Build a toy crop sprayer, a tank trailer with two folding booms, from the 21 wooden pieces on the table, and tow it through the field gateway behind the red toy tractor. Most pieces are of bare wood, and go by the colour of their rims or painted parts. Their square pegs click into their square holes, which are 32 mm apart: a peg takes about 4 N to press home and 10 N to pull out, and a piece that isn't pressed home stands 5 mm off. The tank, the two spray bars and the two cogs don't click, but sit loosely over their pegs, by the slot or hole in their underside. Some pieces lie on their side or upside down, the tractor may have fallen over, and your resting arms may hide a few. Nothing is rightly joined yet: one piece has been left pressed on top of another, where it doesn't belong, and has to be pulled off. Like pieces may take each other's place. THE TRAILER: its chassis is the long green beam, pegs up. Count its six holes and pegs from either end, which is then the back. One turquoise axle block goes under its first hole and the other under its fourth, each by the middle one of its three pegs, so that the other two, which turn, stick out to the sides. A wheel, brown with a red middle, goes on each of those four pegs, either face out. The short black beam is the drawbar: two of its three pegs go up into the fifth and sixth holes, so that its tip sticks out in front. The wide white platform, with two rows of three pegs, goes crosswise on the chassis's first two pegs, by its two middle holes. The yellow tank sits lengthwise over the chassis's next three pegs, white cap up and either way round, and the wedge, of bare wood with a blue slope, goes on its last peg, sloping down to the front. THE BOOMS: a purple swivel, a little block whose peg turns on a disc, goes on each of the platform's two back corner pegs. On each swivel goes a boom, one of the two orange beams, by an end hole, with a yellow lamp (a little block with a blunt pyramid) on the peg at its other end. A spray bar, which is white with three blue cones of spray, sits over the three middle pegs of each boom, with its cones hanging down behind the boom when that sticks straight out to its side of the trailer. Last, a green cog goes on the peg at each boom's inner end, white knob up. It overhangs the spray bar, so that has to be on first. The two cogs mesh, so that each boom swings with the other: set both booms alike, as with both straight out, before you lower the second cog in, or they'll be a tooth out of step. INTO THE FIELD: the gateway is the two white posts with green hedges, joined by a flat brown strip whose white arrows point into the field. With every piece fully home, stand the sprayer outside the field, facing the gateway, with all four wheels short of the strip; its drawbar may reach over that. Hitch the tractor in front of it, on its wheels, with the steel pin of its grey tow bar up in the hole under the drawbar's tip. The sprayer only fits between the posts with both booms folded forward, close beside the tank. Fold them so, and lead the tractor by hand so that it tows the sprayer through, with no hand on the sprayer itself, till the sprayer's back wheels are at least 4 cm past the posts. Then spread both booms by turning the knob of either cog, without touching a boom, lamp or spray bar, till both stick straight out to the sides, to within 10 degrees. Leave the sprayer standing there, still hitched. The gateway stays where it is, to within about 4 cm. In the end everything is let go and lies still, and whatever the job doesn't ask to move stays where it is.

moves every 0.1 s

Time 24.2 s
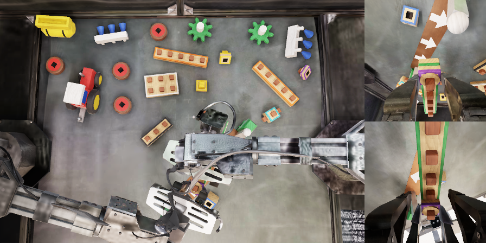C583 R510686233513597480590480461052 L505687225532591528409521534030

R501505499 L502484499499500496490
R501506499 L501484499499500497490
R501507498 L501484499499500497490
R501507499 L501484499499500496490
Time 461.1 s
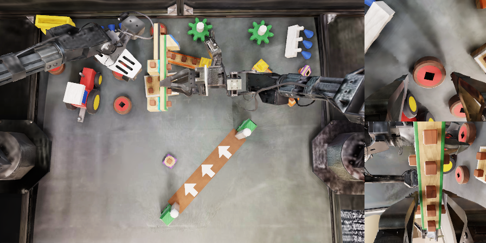C583 R482689289401512501512599497031 L455714312499600502584502446064

R500494498 L496509500
R500493498 L497509500
R499493497 L496506500
R500492497502499503490 L497503499
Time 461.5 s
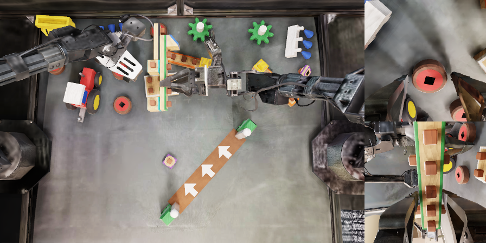C583 R482689289401511501511599497031 L455716312499600502584502446064

R500494498 L496501499
R500494498 L496501500
R500494498 L496501500
R500494497 L496501500500499501460
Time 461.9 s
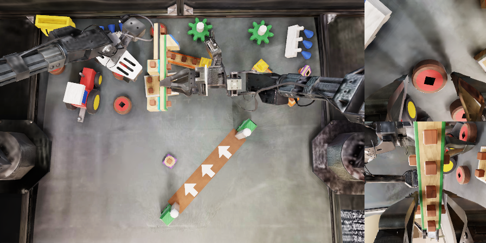C583 R482689289401511501511599497031 L455716312499600502584502446058

R500494497 L495501500500499501460
R500494497 L497500500500499501460
R500494497 L497500500500499500460
R500493499 L497500500500500501460
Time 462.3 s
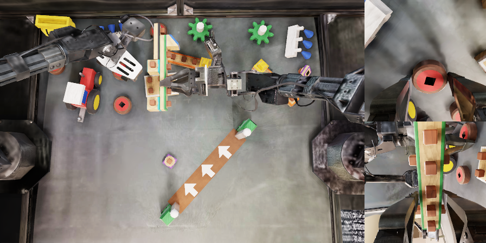C583 R482689289401511501511599497031 L455717312499600502585502447051

R500495497 L496500500
R500495498 L496500500
R500494499 L497500500
R500495497 L498500500
R500494497 L498499501
R500493498 L497499501
R500495497 L498499501
R500493498 L496501500
R500495499 L497500500
R500496498 L497499501
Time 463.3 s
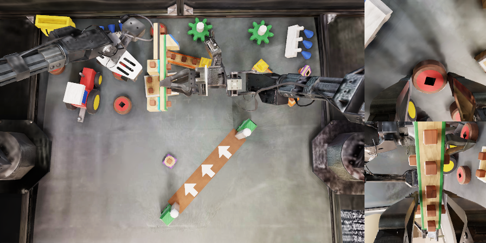C583 R482689289401510501510599498031 L455717312499600502585502447051

R500497498 L498499501
R500495498 L497500500
R500496498 L497499501
R500495498 L497499501
R500496498 L497500501
R500496498 L497500501
R500495499 L497499500
R500495498 L497500500
R500496498 L497499501
R500496499 L498500501
R500496498 L498500501
R500496498 L500482501500499499490
R500497499 L501464503
R500496499 L509448496502505498490
R500497498 L518440489503510496490
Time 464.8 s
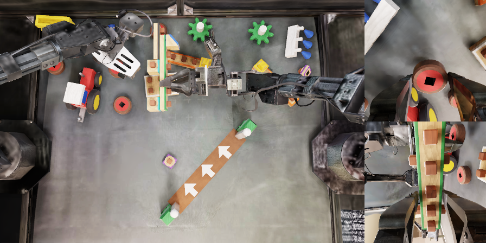C583 R482689289400510501510599498031 L455707311497600501583503445051

R500497498 L524445477503516495490
R500498498 L529451468502520495490
R501498499 L527458465502521495490
R500496498 L526459463503522494490
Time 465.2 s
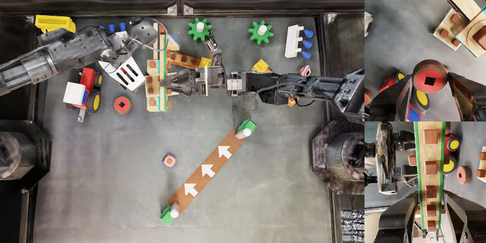C583 R482689289400510501510599498031 L463693300501600503569501427051

R500496499 L524461462502522494490
R500496498 L524460461502521494490
R500495498 L520460460502521495490
R500496499 L518460459502521494490
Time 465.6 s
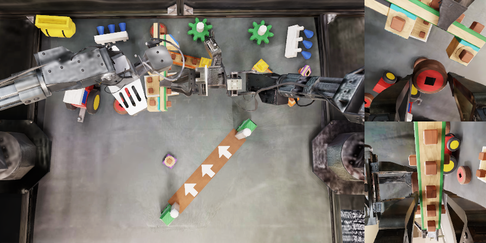C583 R482689289400510501510599498031 L471682286506600503548500412051

R500497499 L512473470502516495490
R500496498 L507486482501509496490
R500495499 L504494490501505498490
R500496499 L502496492500504498490
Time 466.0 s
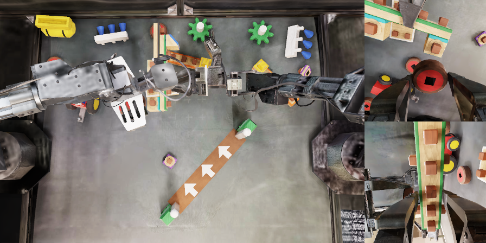C583 R482689289400510501510599498031 L473678279508600503538500407051

R501496499 L503497491500505498490
R500496499 L502498491500505498490
R500496499 L501497493501504498490
R500497498 L500496495501502498490
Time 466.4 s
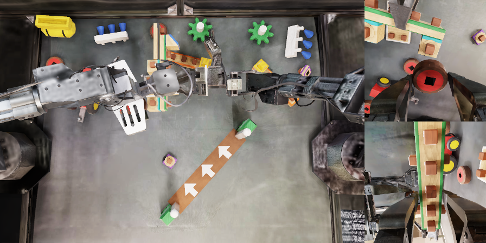C583 R482689289400510501510599498031 L474679277509600503535500406051

R500496499 L500496497
R499496499 L500496497
R500496499 L500496498
R500496498 L500496497
R500496499 L500496498
R500496498 L500496497
R500496498 L500496498
R500497499 L500496498
R500498498 L500496497
R500496499 L500496497
R500497498 L500496498
R500497499 L499496498
R500497498 L500496498
R500497498 L506497500
R500496499 L512497502500502499490
R500496498 L512498503
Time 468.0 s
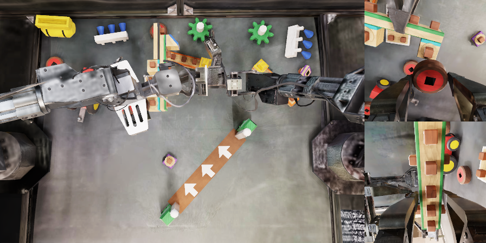C583 R482689289400510501510599498031 L476679277509600503534500406051

R501497499 L513496502501503499490
R500495499 L513494502501503498490
R500496499 L512495502
R500496498 L511494502
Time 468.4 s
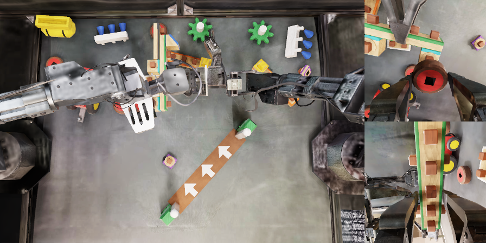C583 R482689289400510501510599498031 L479679279509600503532500405051

R500497498 L511496501
R500496499 L512495502501502498490
R500496499 L511497502
R500495499 L509496500
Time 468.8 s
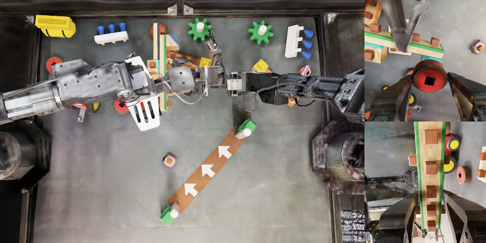C583 R482689289401510501510599498031 L481679279509600504532500405051

R500496498 L506497500
R500497499 L505496499
R500497499 L504496500
R500496499 L503496499
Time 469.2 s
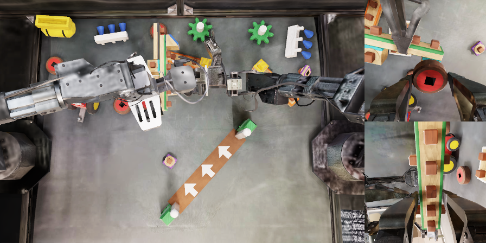C583 R482689289401510501510599498031 L482679280509599504532501405051

R499495498 L503497499
R500495499 L503496499
R500496498 L503497499
R500496498 L503497498
R500495499 L503496498
R500496499 L503496499
R500496499 L503497498
R500496498 L503497499
R500496499 L503496498
R500496499 L503496498
R500495499 L503496499
R500496500 L503496498
R501497500 L503496499
R500496499 L503496499
R500497498 L503496499
R500495498 L503496498
R500496499 L503496499
R500496499 L504497498
R500496498 L505497498500501498490
R500497499 L504499498
R500496498 L502500498499501499490
R500497499 L501501498
R500496499 L500501498
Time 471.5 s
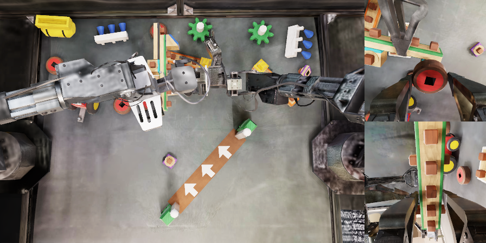C583 R482689289401510501510599498031 L483679280510599503531500405051

R500496498 L500503498
R500496499 L500504499
R500496498 L500503498
R500496498 L499503499
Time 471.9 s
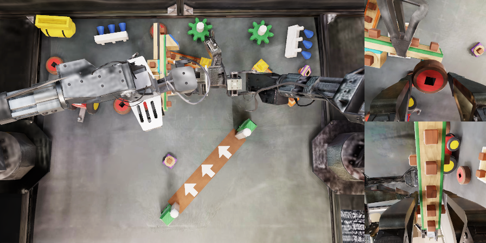C583 R482689289401510501510599498031 L483680280510599503531500405051

R500496498 L499502498
R500496499
R500497500 L500501498
R501497500
R500497499
R500496500
R500497499 L499501498
R500496499
R500495499
R501498500
R500496500
R500497499
R501497500
R501497501
R500496500
R500496500
R500496500 L501500501500499500490
R500497499 L503500502
R500492501499501502490 L500506502499498501490
R500489504498502503490 L498509499499498503490
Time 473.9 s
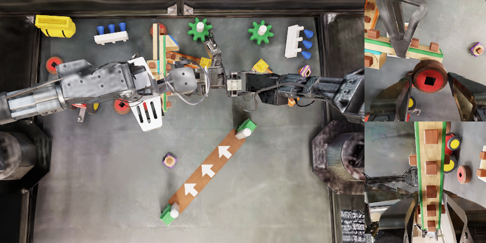C583 R482689289400510500510600498031 L483680279511599503531499405051

R498483505497502505490 L497513499498498503490
R498479505496503506490 L496517499498499504490
R498481505497502506490 L498515499498499503490
R499483506498502505490 L498513500499499503490
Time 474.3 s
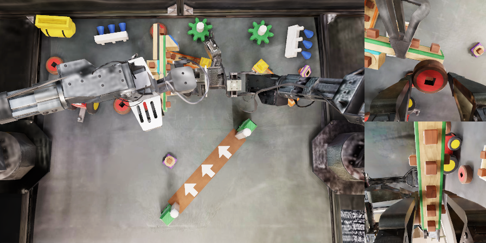C583 R482688289400509501509600497031 L483681279510599502532499405051

R498481505498502506490 L498513498499499503490
R498481504498502506490 L498512498499500503490
R498480505498502506490 L498512499499499503490
R499485504499501504490 L499510499499499503490
